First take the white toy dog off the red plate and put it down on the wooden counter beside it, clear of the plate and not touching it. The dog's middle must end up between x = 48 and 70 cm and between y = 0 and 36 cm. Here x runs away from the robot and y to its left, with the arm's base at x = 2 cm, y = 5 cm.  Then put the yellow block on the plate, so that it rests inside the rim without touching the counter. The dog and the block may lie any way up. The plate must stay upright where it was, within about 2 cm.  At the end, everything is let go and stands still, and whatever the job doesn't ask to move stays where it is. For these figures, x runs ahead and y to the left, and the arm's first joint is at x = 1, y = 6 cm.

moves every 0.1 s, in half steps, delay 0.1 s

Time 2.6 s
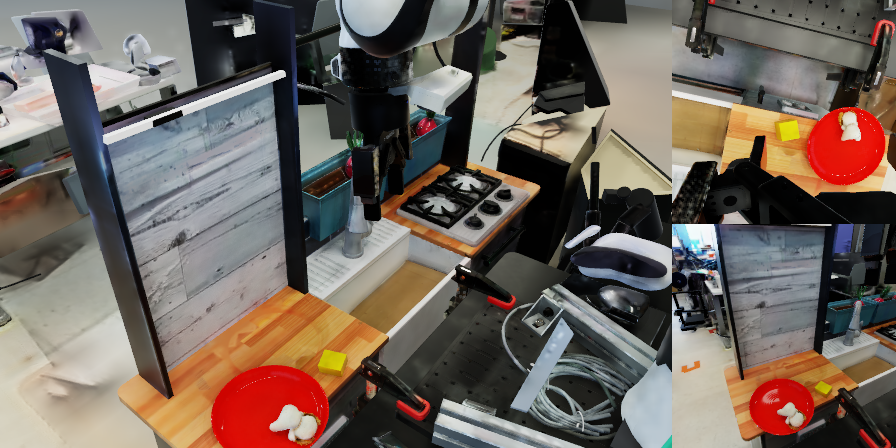C534 R516607412510598484459489410087e588476361

R460560486505494494500
R455564488507494494500
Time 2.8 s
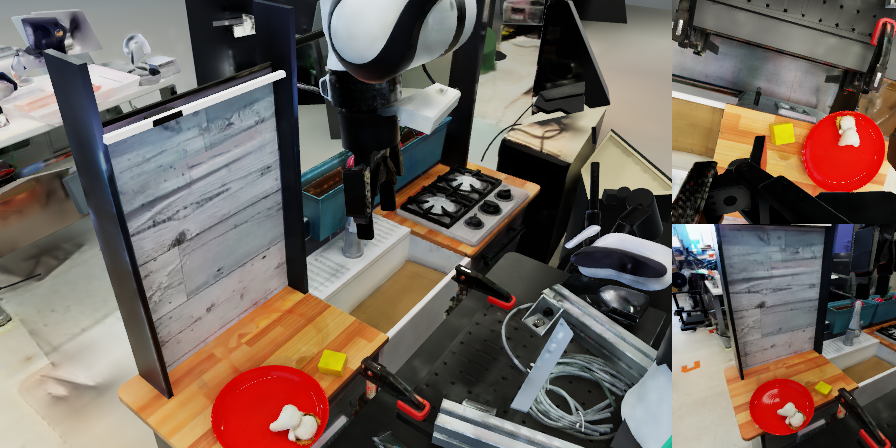C534 R514612410512598484461490409087e584477363

R450572485507492494500
R459558489507494494500
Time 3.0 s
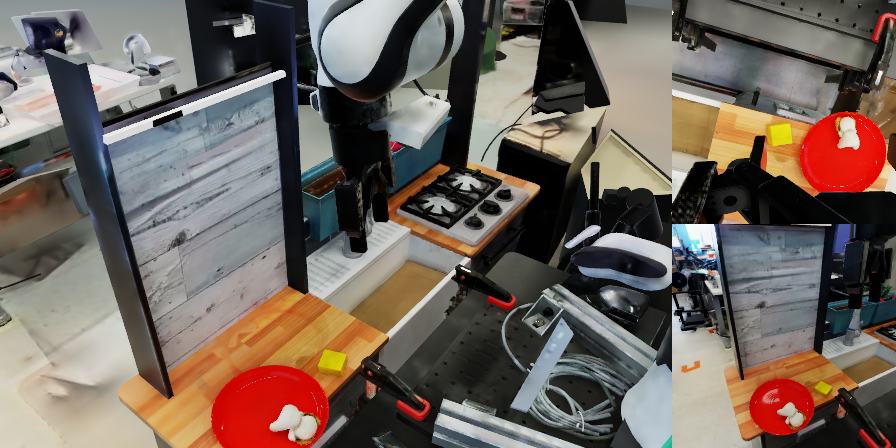C534 R511617408513598485462491408087e580478365

R458562487505494494500
R455566488505494494500
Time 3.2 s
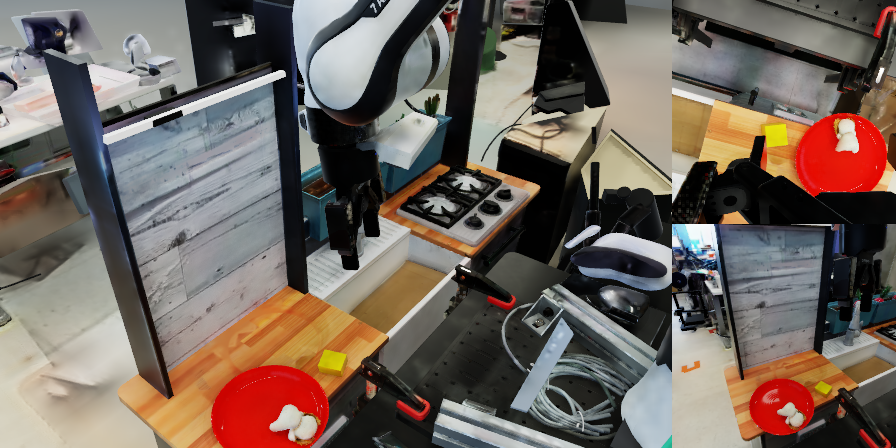C534 R508622406515598486464492407087e575480366

R449574482505492494500
R459558489505494494500
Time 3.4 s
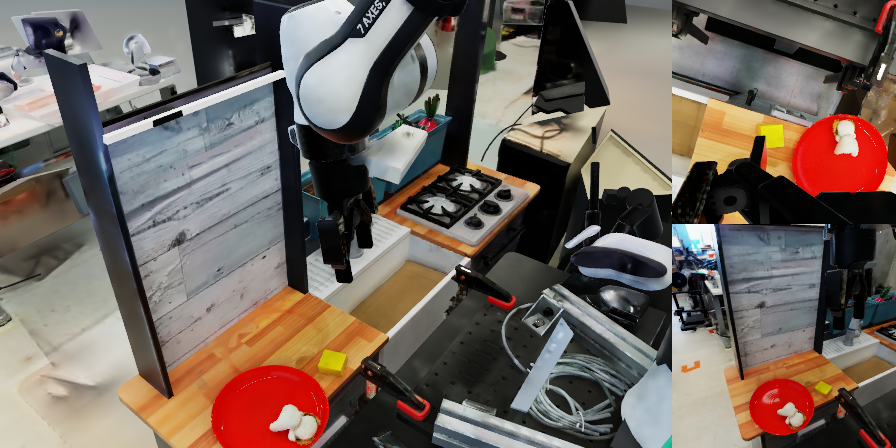C534 R506626405517598487466493406087e571482368

R455562488505494494500
R451566486507494494500
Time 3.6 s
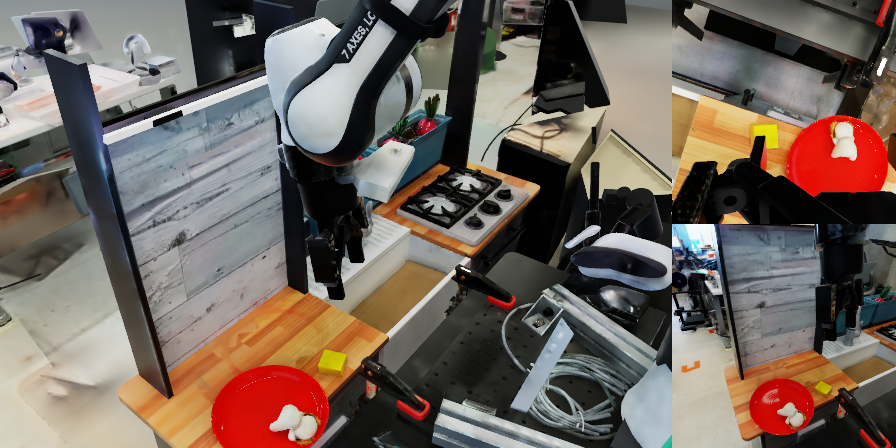C534 R504631403519597487468494405087e566484369

R447574482507492494500
R458560487506494496500
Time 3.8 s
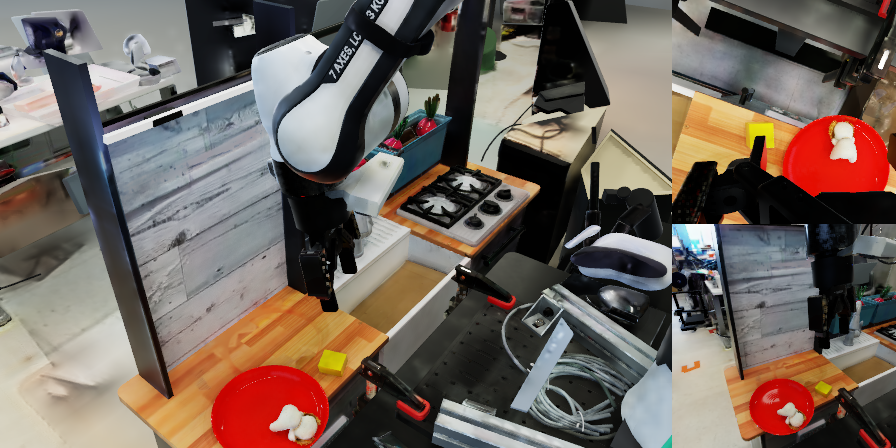C534 R501635401521597488470495405087e561487371

R456564486504494495500
R453568487504494495500
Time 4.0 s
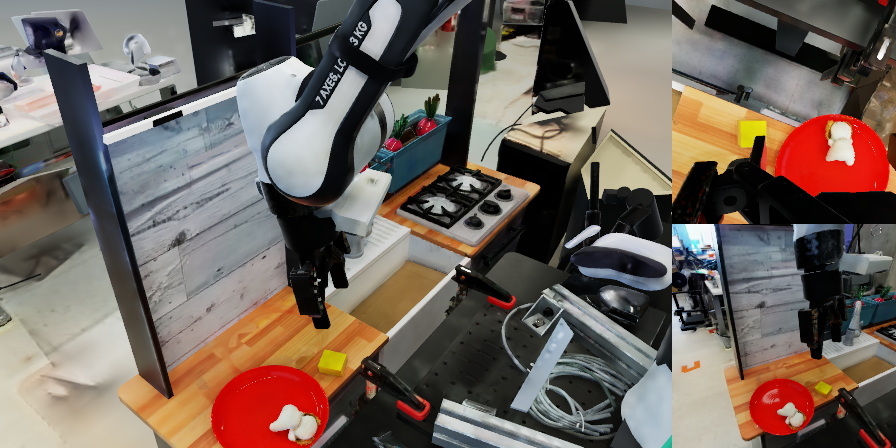C534 R498640399523597489472496404087e557490371

R446574483505492494500
R455560488506494496500
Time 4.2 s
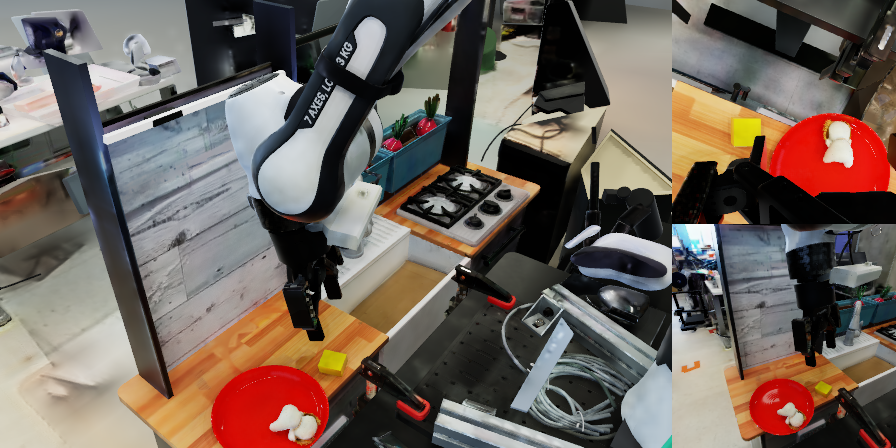C534 R496644398525596490474496404087e552493372

R452564484506494496500
R450568483506496496500
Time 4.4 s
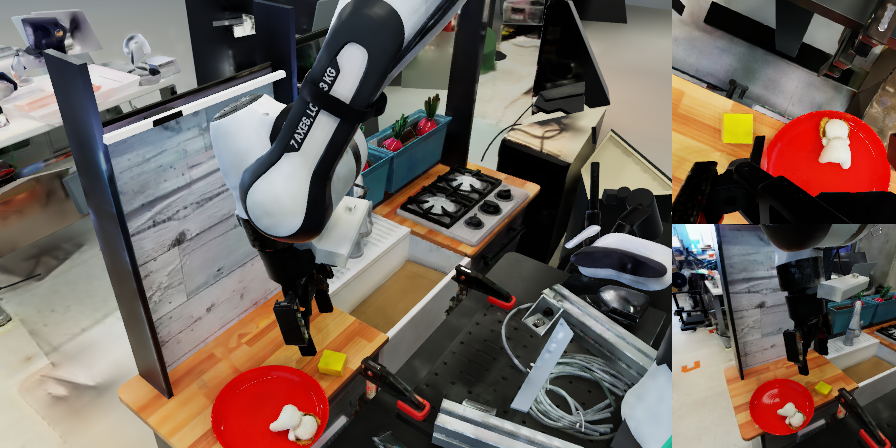C534 R493649396527596491476497403087e548497373

R449572482506496496500
R456560486505496498500
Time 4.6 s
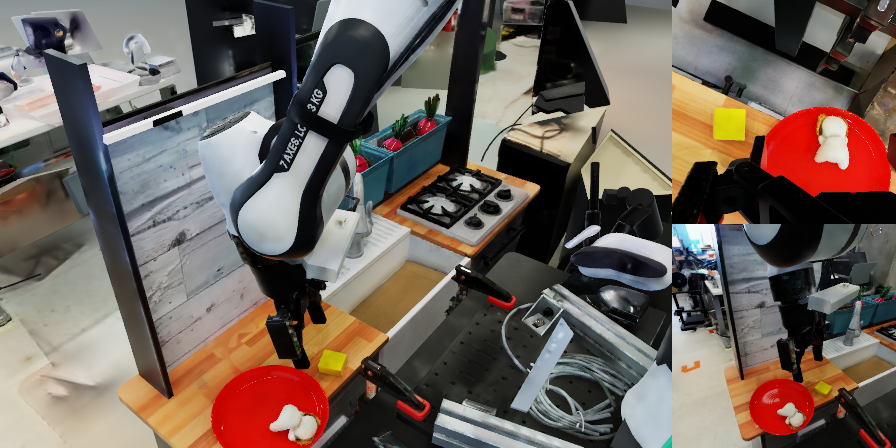C534 R491654394528596491477498403087e544501373

R459556489
R462548491
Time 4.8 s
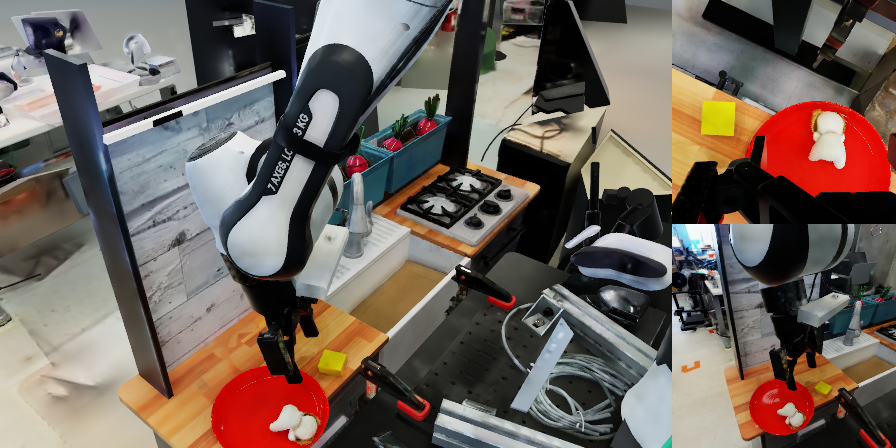C534 R488658392530595492479498402087e540504373

R463540494
R468536494
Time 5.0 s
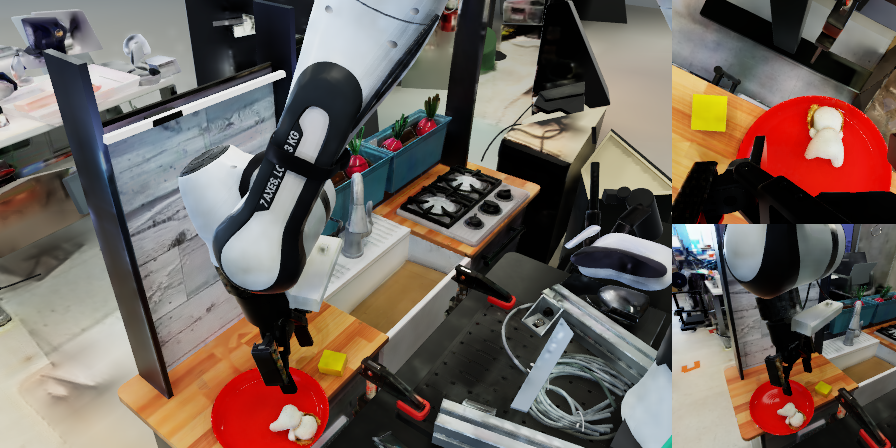C534 R486662391530595492479499402087e538507373

R471530495
R475524497
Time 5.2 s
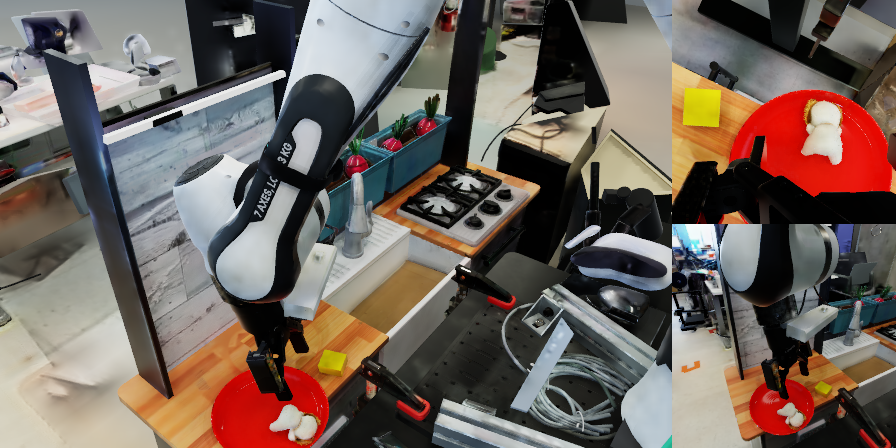C534 R485664390530595492479499402087e536510373

R478520496
R479518497
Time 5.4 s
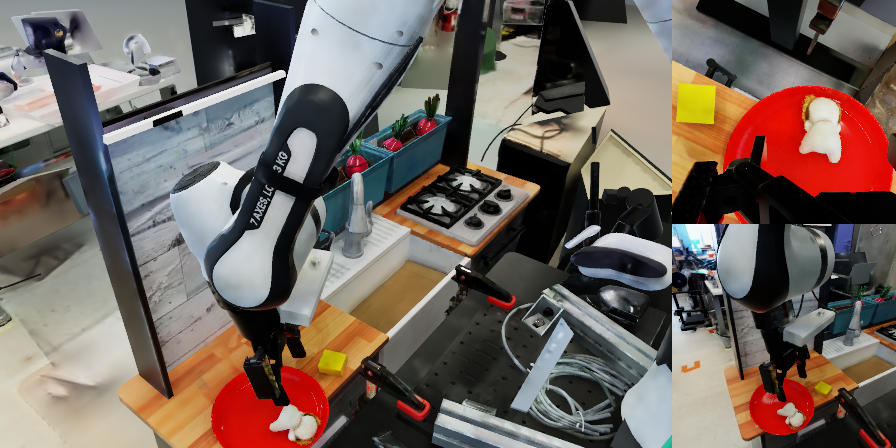C534 R484666390530595492479499402087e535511373

R479518497
R479518497
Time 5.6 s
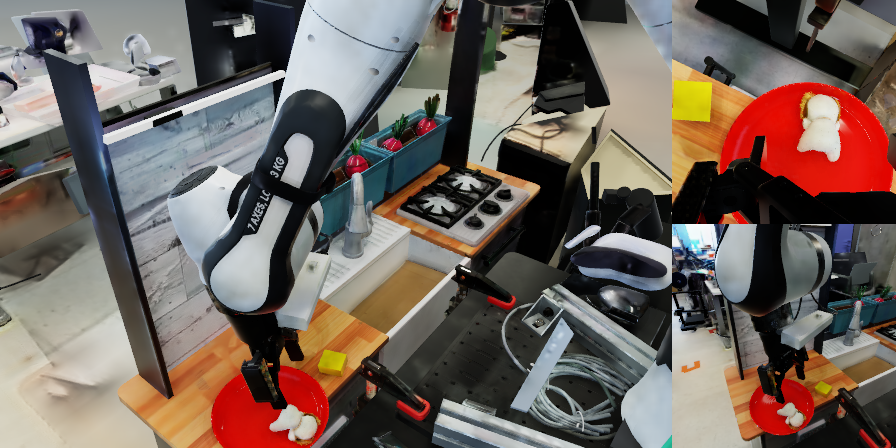C534 R483667389530595492479499402087e534513373

R483514499
R485510499
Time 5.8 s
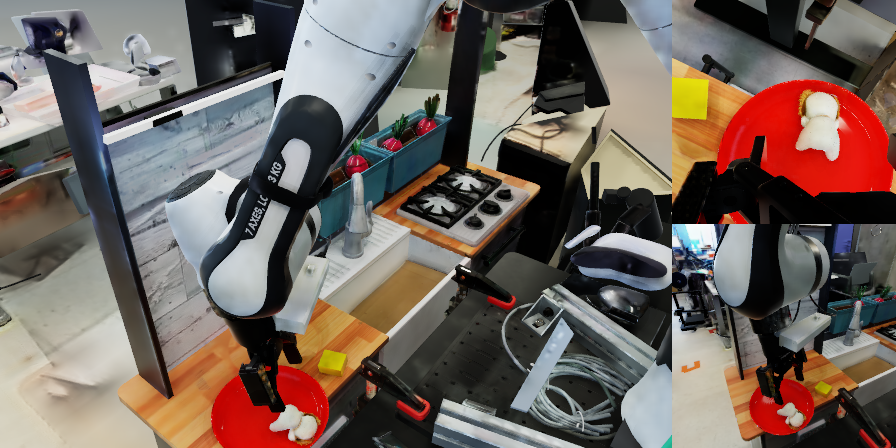C534 R482669389530595492479499402087e534514373

R488504501
R488502501
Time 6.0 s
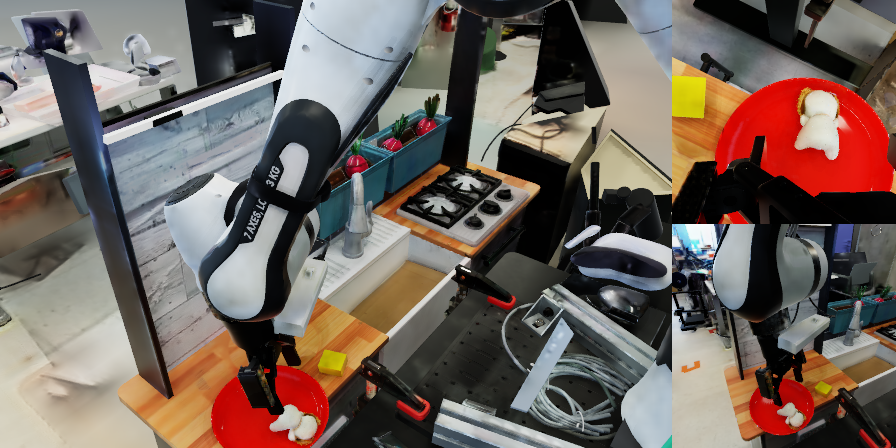C534 R482669389530595492479499402087e533514373

R490500502
R490500502
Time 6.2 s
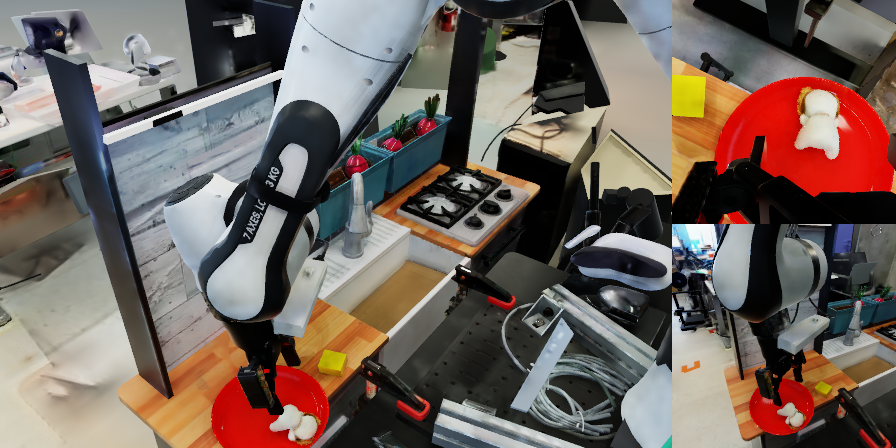C534 R482669389530595493479499402087e533514373

R493500501
R496500500
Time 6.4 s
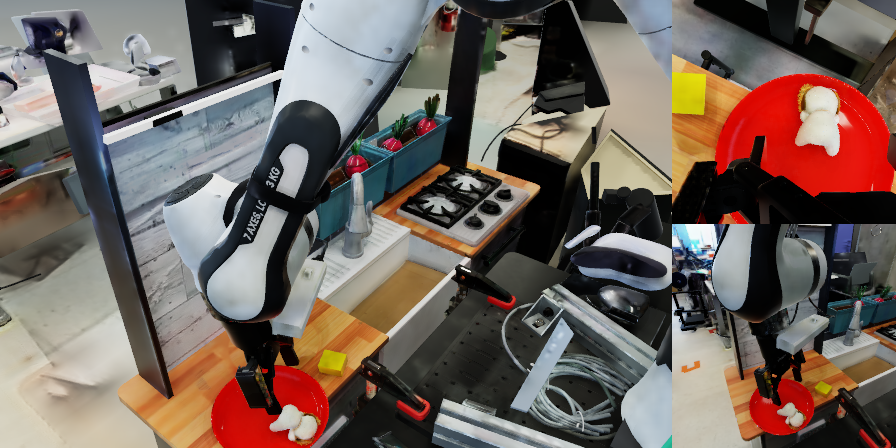C534 R481669389529595493479500402087e533514373

hold
hold
